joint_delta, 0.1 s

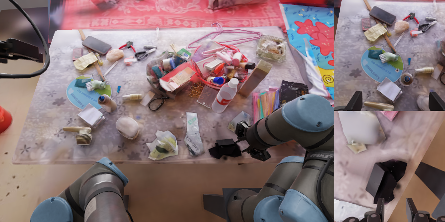R joints -45 -41 -145 -81 91 108, 219 -271 151, 2 2 -100, -89 -46 -2, 32. L joints -46 -54 -110 -86 71 40, 376 356 420, 47 -3 -88, 0 -100 3, 87. Camera 77 3 766, 41 -1 -91, -1 -100 1

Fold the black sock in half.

done
